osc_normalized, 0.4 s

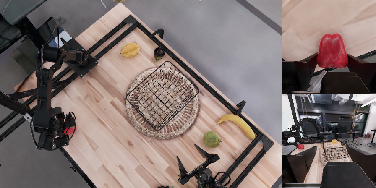R 23 -222 206, 20 98 4, 98 -20 -1, 80. L -291 247 37, 1 1 -100, -47 -88 -1, 65. Camera -141 -138 1179, 20 21 -96, 72 -70 -1

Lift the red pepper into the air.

[0.000, 0.000, 0.000, 0.000, 0.000, 0.000, -1.00, 0.000, 0.000, -0.001, -0.003, 0.004, -0.005, 0.42]
